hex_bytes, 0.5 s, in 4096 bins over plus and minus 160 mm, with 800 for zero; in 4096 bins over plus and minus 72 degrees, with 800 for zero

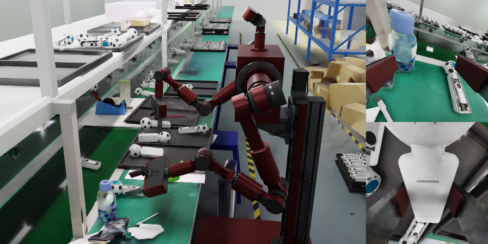R -140 790 2128, -4 100 4, -33 -5 94, 44. L -195 731 1327, -92 37 13, 3 -27 96, 92. Camera 861, 0 34 94, 100 0 0

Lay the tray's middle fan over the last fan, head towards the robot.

36E41E78E80B7CE9D8FE8800800800800800800008
